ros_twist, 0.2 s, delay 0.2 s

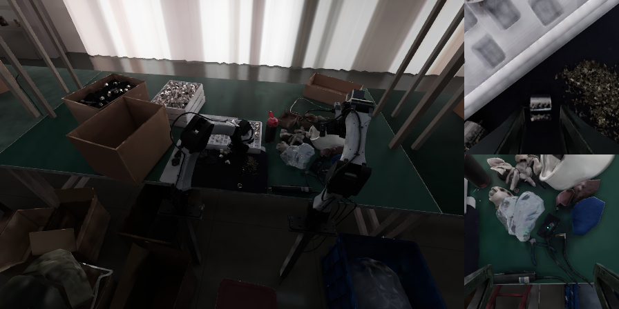R 275 -348 305, 48 0 -88, 0 -100 0, 98. L 368 55 32, 24 -17 -96, -58 -82 0, 36. Camera -490 0 918, 69 9 -72, 13 -99 0

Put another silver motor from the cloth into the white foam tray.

right_twist: {linear: {x: 0.000, y: 0.000, z: 0.000}, angular: {x: 0.00, y: 0.00, z: 0.00}}
right_gripper: {position: 0.098}
left_twist: {linear: {x: 0.007, y: -0.007, z: 0.021}, angular: {x: -0.02, y: -0.03, z: -0.01}}
left_gripper: {position: 0.000}
